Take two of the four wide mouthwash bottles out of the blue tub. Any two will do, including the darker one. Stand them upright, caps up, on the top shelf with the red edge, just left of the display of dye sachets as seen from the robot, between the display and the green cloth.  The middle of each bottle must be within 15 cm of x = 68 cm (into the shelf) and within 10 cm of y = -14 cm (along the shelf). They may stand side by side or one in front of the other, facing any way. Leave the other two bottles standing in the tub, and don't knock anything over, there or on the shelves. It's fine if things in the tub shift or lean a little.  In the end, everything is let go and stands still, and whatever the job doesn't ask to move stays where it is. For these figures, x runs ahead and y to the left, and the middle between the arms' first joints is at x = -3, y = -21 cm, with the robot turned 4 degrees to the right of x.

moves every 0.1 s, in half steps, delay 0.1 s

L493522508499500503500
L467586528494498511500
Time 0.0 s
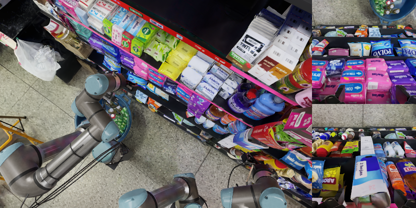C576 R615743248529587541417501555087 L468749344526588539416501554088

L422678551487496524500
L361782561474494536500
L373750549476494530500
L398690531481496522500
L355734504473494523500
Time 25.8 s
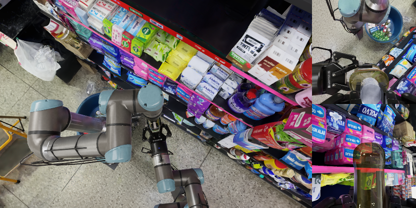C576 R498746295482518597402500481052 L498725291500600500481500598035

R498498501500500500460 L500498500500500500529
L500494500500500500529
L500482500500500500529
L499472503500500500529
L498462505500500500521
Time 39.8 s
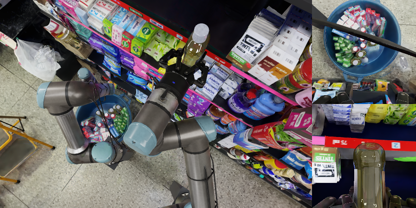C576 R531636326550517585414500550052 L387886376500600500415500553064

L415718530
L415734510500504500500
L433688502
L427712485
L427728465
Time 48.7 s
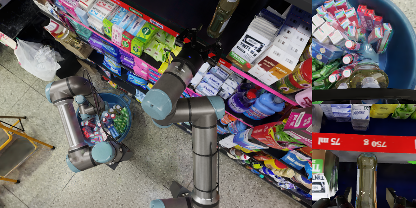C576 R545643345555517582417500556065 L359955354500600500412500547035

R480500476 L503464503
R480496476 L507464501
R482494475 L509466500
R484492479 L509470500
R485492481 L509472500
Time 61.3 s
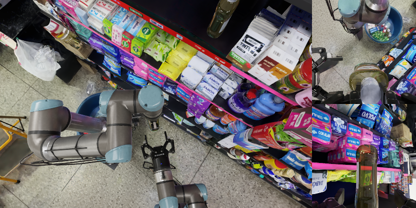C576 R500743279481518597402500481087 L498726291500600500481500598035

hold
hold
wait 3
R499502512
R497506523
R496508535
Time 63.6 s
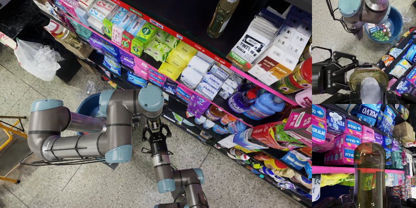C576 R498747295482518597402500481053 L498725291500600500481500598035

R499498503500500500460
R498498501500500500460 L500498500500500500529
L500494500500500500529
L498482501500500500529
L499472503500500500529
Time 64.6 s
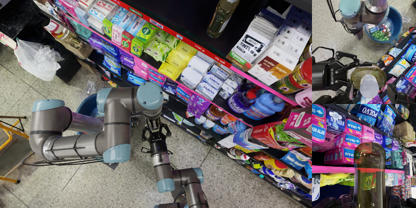C576 R498747295482518597402500481052 L498720292500600500481500598064

L486470528
L483472534
L482474537
L480474538
L481476540
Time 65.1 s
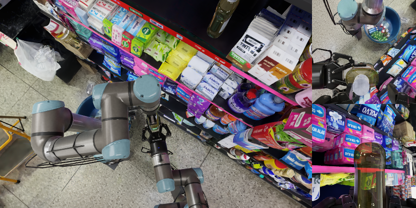C576 R498747295482518597402500481052 L495715296500600500481500598064

L480476538
L482478537
L485482529
R503498501 L486484526
R505494502 L487484525
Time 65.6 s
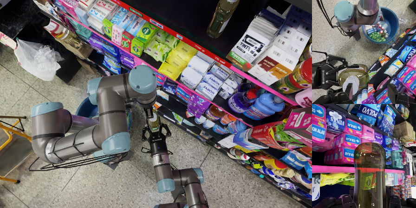C576 R498747295482518597402500481052 L493712301500600500481500598064

R508492503 L488486523
R511490504 L488488523
R511486506 L489488520
R511482506 L489488520
R511482506 L491490519
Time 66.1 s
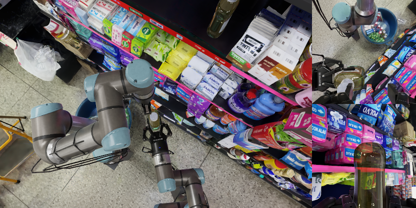C576 R499746296482518597402500481052 L491710304500600500481500598064

R511482506 L492490517
R511482506 L494492516
R511484504 L493492514
R511484504 L495494513
R509486505 L494494511
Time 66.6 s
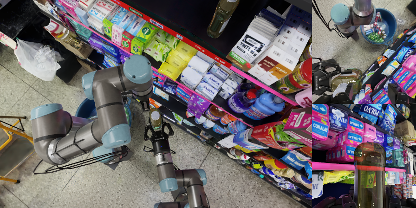C576 R501743296482518597402500481052 L490708306500600500481500598064

R508488503 L494494511
R506488504 L496496511
R506490504 L495496509
R506490504 L497496508
R505490502 L497496508
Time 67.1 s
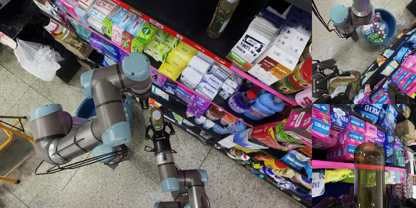C576 R502742297482518597402500481052 L489707308500600500481500598064

R505490502 L497496508
R503490503 L497496508
R503492503 L497498508
R503492503 L497498508
R505492502 L497498508
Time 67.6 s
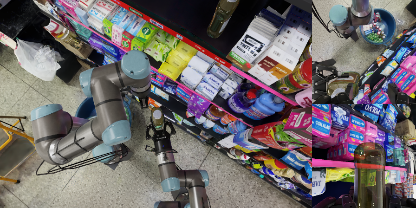C576 R503741297482518597402500481052 L488706309500600500481500598064

R505492502 L497498508
R506490504 L497496508
R503492503 L498498505
R503494503 L498498505
R501494502
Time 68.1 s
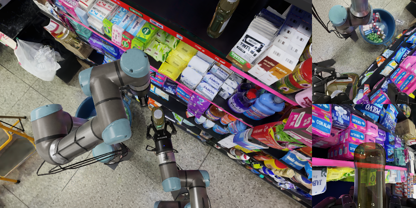C576 R503740297482518597402500481052 L488706310500600500481500598064

R501496502
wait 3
L493502510500498500500
L473506537500488500500
L440512571500476500500
L401520606500460500500
L358526632500446500500
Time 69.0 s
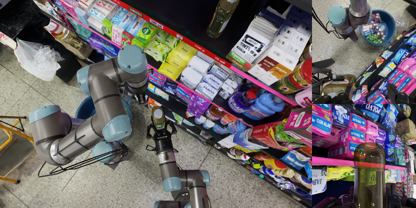C576 R504739297482518597402500481052 L485706314500600500477500597064

L322530644500438500500
L295532639500432500500
L287532621500434500500
L301528594500442500500
L341522566500454500500
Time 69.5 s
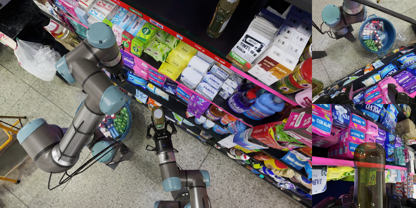C576 R504739297482518597402500481052 L459710334500600500448500585064

L393516540500470500500
L436510523500482500500
L467506510500490500500
L485504505
L495502502
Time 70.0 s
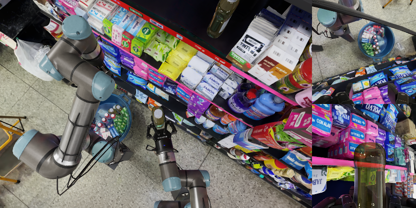C576 R504739297482518597402500481052 L443712340500600500435500576064

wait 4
R502496504
R502484514
R508462532500504500490
R513436553500508500490
R518408573500512500490
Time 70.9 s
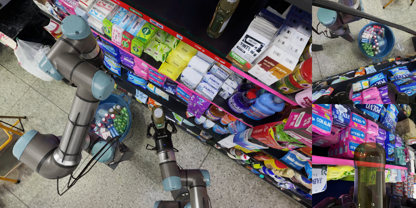C576 R504738299482518597402500482052 L442713341500600500434500575064

R519382590498516501490
R523358604498518501490
R525336614498520501490
R527316617498522501490
R527300617500524500490
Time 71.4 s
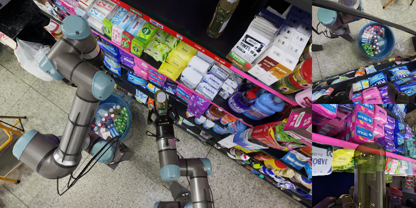C576 R507720313490518598401500490052 L443713341500600500434500575064

R526288611500526500490
R525280603500528500490
R524276592500528500490
R524278577500528500490
R524282562500528500490
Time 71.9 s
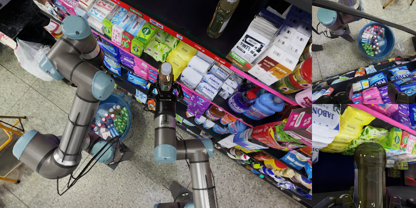C576 R511689329503519598400500504052 L443713341500600500434500576064

R523290547500528500490
R521302532500528500490
R521316517500526500490
R519332507502524499490
R518350496502522499490
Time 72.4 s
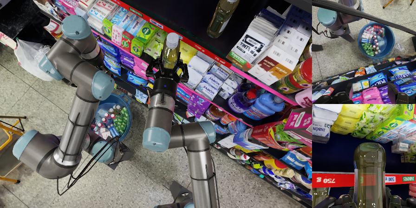C576 R515658337518518597402500518052 L443713341500600500434500576064

R516372491502520499490
R514394487502516499490
R511416486500514500490
R508440488500510500490
R505462491500506500490
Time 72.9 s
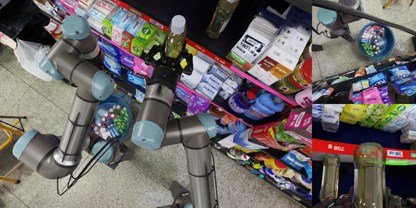C576 R517640336527518595404500527052 L443713341500600500434500576064

R504478494
R501488497
R501494497
hold
hold
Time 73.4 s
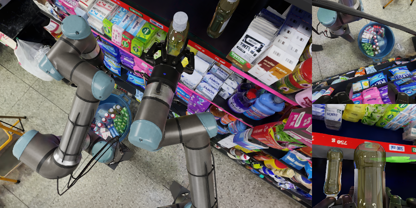C576 R518636335529518594404500529052 L442713341500600500434500576064

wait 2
R503500512500502500490
R508502523500504500490
R513504534500506500490
R516504541500508500490
R520504544500508500490
R521504546500508500490
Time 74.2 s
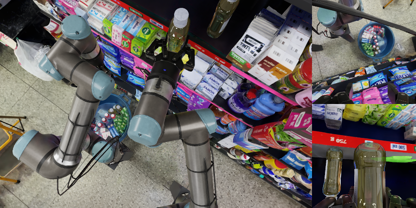C576 R519636338531518594405500531052 L442713341500600500434500576064

R521504547500508500490
R521504547500508500490
R517504536500508500490
R517504536
R517504538
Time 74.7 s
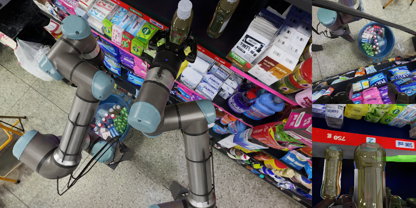C576 R521636344534518592406500535052 L442713341500600500434500576064

R519504542
R521502546
R519502546
R520502548
R520502548
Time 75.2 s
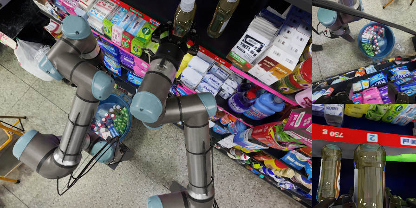C576 R524637350536517592407500536052 L442713341500600500434500576064

R520504548
R517504536
R517504536
R517504538
R517504543
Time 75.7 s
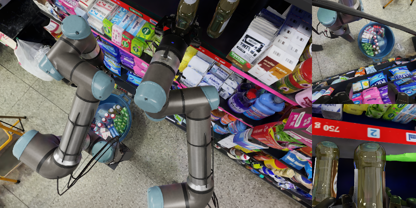C576 R526637357536517592407500536052 L442713341500600500434500576064

R519504546
R519504546
R520504548
R520504548
R517504538
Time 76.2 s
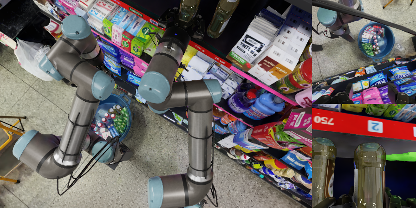C576 R529637363536517592407500536052 L442713341500600500434500576064

R517508536
R516510535
R513518529
R512526526
R508528518
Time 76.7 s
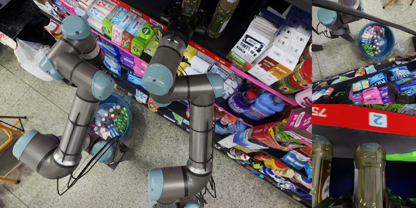C576 R531638368536517592407500536052 L442713341500600500434500576064

R506530513
R503518503
R504510498
R504508498500500500514
R504506498500500500513
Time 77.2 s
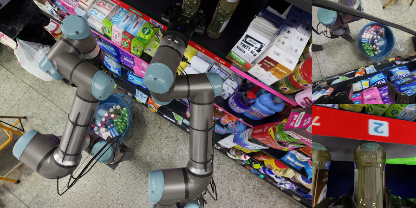C576 R531642370536518592407500536052 L442713341500600500434500576064

R504504498500500500513
R503504501500500500513
R498502490500500500513
R495502478
R490500467
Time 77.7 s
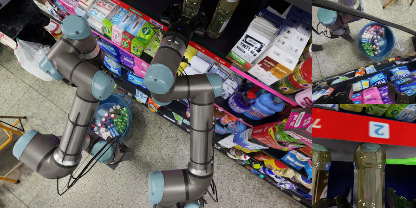C576 R531643370536518592407500536065 L443713341500600500434500576064

R485500458
R482500455
R481500454
R481500454
R481500454
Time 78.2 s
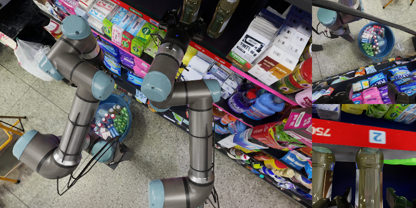C576 R529643364536517592407500536065 L443713341500600500434500576064

R485500463
R485498463
R485498463
R484498459
R483500457
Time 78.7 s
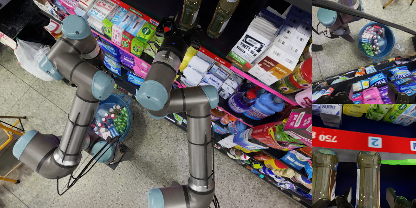C576 R527642358536517592407500536065 L443713341500600500434500576064

R484500461
R485496463
R486494465
R489492470
R491492475
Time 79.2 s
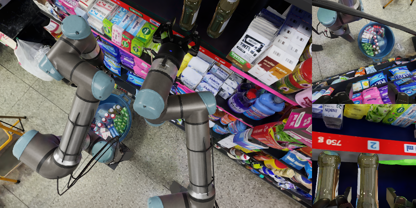C576 R525642352536517592407500536065 L443713341500600500434500576064

R491490480
R489486476500500500522
R488480473500500500522
R488474468500500500522
R486470465500500500522
